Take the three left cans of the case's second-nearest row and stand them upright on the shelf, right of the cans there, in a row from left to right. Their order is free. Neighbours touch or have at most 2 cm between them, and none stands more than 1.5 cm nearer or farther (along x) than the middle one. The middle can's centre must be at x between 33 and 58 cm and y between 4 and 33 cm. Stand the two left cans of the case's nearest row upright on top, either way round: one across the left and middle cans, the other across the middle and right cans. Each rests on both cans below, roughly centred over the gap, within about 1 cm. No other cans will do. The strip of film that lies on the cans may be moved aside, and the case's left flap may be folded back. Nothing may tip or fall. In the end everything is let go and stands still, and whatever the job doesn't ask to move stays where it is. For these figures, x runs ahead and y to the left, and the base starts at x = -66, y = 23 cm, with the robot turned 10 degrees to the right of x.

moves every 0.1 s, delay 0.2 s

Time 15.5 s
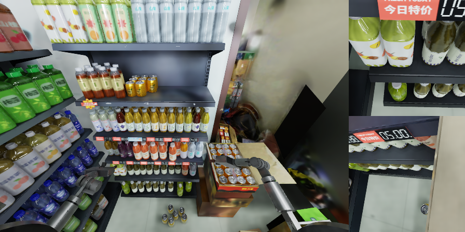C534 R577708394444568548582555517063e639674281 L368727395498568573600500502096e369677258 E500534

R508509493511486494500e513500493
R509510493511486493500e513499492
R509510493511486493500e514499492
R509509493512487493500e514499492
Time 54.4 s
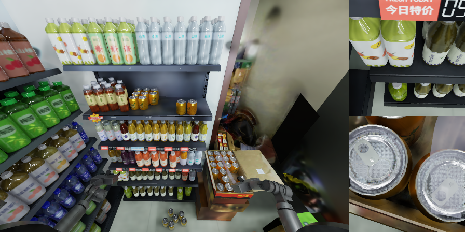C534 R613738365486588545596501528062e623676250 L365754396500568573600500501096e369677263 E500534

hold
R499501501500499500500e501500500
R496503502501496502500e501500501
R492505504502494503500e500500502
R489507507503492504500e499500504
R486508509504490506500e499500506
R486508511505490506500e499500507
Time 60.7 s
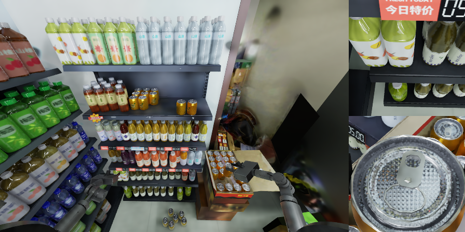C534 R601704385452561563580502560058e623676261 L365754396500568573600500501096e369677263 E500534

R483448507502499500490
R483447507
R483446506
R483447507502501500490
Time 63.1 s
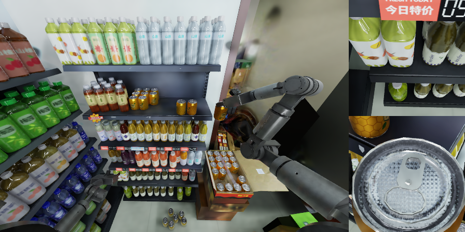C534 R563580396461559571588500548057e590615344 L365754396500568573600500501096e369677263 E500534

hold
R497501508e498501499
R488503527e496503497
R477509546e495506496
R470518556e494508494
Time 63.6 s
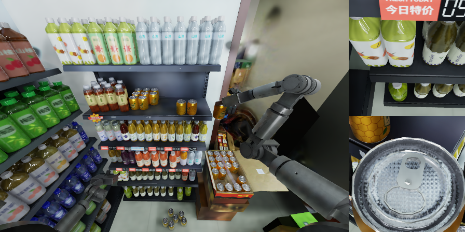C534 R561580402461558572588500548057e589616343 L365754396500568573600500501096e369677263 E500534

R468526555e494508494
R472527545e495507495
R482520529e497504497
R494508509e499501499
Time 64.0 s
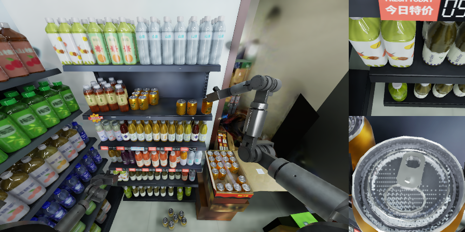C534 R549589425461558572588499548057e587618342 L365754396500568573600500501096e369677263 E500534

R499502501
hold
hold
hold
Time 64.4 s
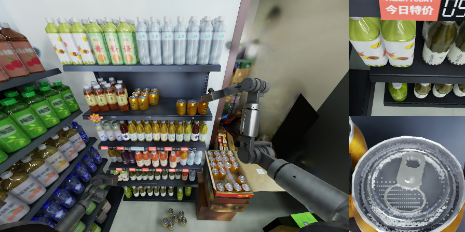C534 R547591428461559571588500548057e586619341 L365754396500568573600500501096e369677263 E500534

R500501500
R500502500
R500502499
R500502499
R500502500e492500496
R500502500e490500495
R498502500
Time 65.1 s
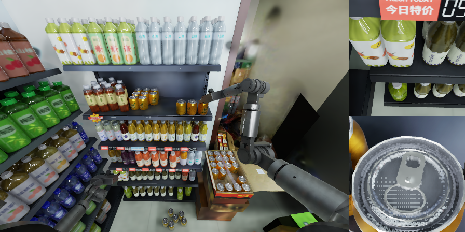C534 R547592428461559571588499548057e586620340 L365754396500568573600500501096e369677263 E500534

hold
R500502500
R500503500
R500503500
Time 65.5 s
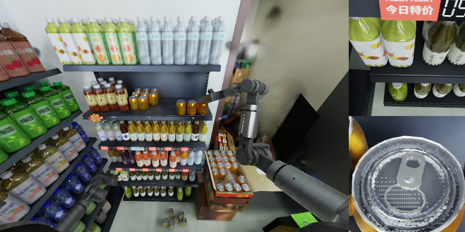C534 R547593428461558571588499548057e584620339 L365754396500568573600500501096e369677263 E500534

R500500500
R500500500
R500500500
hold
R500500500500500500514
R500500500500500500505
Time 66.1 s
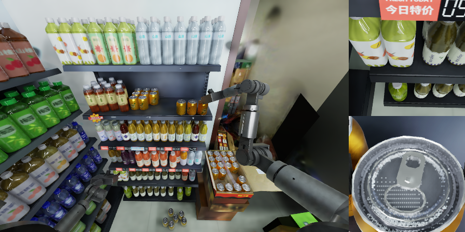C534 R547593428461558571588500548057e584620339 L365754396500568573600500501096e369677263 E500534

hold
R500500500500500500495
hold
hold
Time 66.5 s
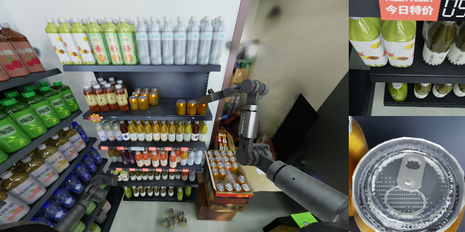C534 R547593428461558571588500548063e584620339 L365754396500568573600500501096e369677263 E500534

hold
R504493493
R508486486
R513476477
R518468469
R511480483
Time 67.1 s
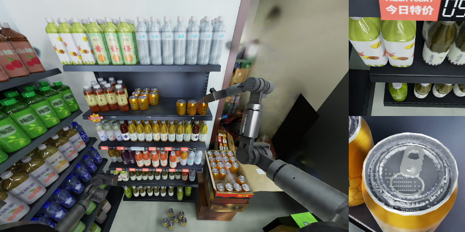C534 R551585420461559571587499549063e584617341 L365754396500568573600500501096e369677263 E500534

R503494497e495497499
Re495500497
hold
hold
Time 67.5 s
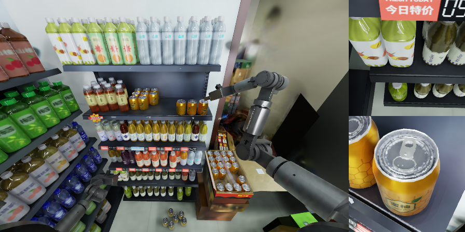C534 R553582417461558571588499548063e583614342 L365754396500568573600500501096e369677263 E500534

hold
R502501500e502502500
R510503499500499502500e511506503
R520506497499498504500e522511505
R530509494499498504500e533514507
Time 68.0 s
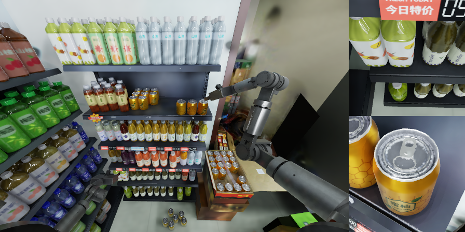C534 R554582417459558571587500549063e587616342 L365754396500568573600500501096e369677263 E500534

R537510490500498504500e542517506
R542512485500497504500e549519505
R546513480500496503500e553519502
R548513475500496501500e557518499
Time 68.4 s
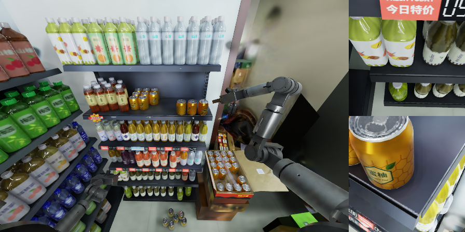C534 R571587410451555568583507555063e606623344 L365754396500568573600500501096e369677263 E500534

R547513471501496499500e557516496
R545514468501495498500e557515492
R541515467500496497500e553512490
R536514469500497495500e546508489
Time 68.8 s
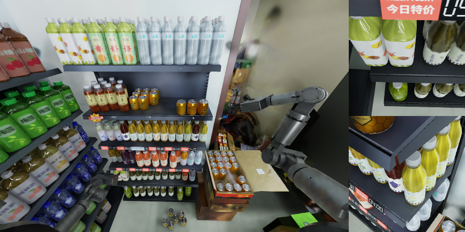C534 R588592398447555564579506561063e626629343 L365754396500568573600500501096e369677263 E500534

R530512473501497495500e539506489
R521509479500498496500e528505491
R512506487e517502495
R505502496e506502497
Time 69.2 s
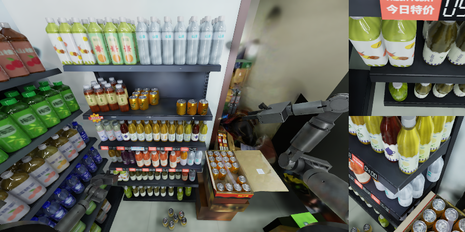C534 R601597386448558562576500564063e642632339 L365754396500568573600500501096e369677263 E500534

hold
hold
hold
hold
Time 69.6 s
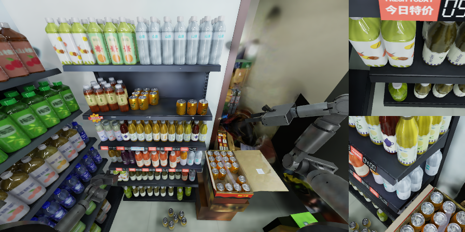C534 R602597385448559562577500564063e645633338 L365754396500568573600500501096e369677263 E500534

R498502501501498500500e499503498
R491505505501496501500e495509495
R483510509501494503500e490515492
R476515512502492505500e486523486
R471522515502492506500e482530480
R468530518502491507500e479535474
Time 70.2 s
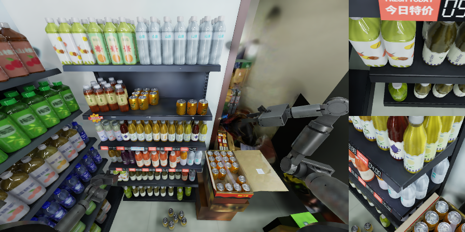C534 R595601389440554559570501571063e641639333 L365754396500568573600500501096e369677263 E500534

R468538520503492508500e477538467
R469548521503495509500e475542458
R473561520502497509500e474542451
R478571517501500508500e475539445
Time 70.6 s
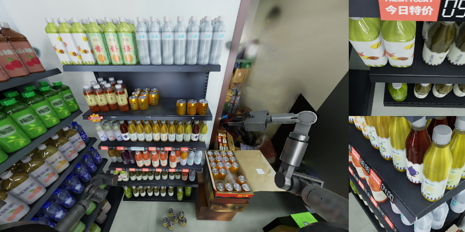C534 R581616398428543555562504578063e632654319 L365754396500568573600500501096e369677263 E500534

R483585513499503507500e476536438
R490597506499506505500e477532433
R497607495497509501500e479526429
R504614485495511498500e481520428
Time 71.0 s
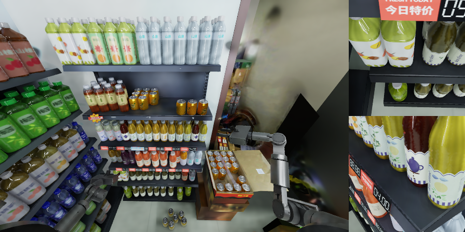C534 R575651406427534559565509576063e621669294 L365754396500568573600500501096e369677263 E500534

R509615472494510496500e483513431
R514616460493510493500e484507432
R517611451492510491500e487502436
R517597446492508491500e489498444
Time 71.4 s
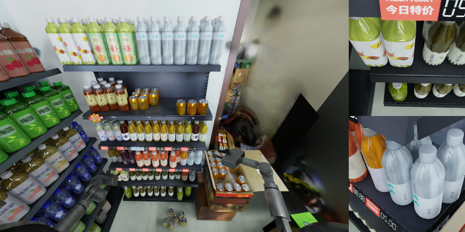C534 R579700396440543568577508563063e614675265 L365754396500568573600500501096e369677263 E500534

R517584444492507491500e490495451
R515567449493505492500e492494460
R511546461495503494500e495495473
R506525477497502496500e497497484
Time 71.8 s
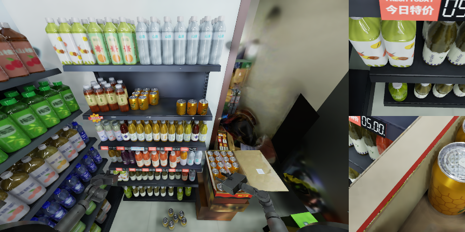C534 R587737373455558568584503554063e609675245 L365754396500568573600500501096e369677263 E500534

R501509491e499499494
R500502498
hold
hold
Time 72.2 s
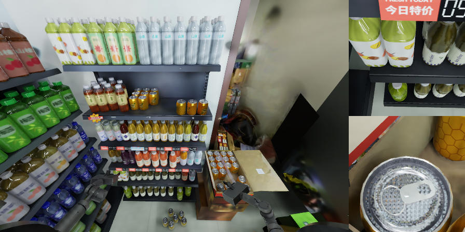C534 R588743367458561567585502552063e608674239 L365754396500568573600500501096e369677263 E500534

hold
R500502500
R500504500
R499504500
R499504500
R500504500
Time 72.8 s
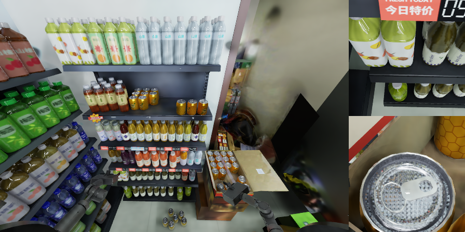C534 R588745367458561567585502552063e608674239 L365754396500568573600500501096e369677263 E500534

R500502500
R500502500
R500502500
R500502500
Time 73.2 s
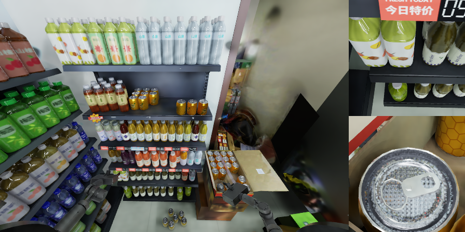C534 R588746367458561567585502552063e608674240 L365754396500568573600500501096e369677263 E500534

R500503500
R500502500
R500502501
R500502501
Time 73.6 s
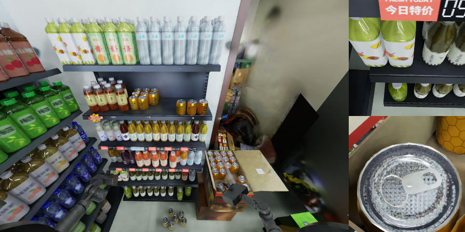C534 R588747367458561567585502552063e608674240 L365754396500568573600500501096e369677263 E500534

R500502500
R500503500
R500503500
R500502500
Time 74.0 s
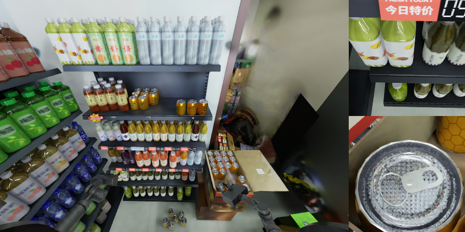C534 R588748367458561567585502552063e608674240 L365754396500568573600500501096e369677263 E500534

R500502500
hold
hold
hold
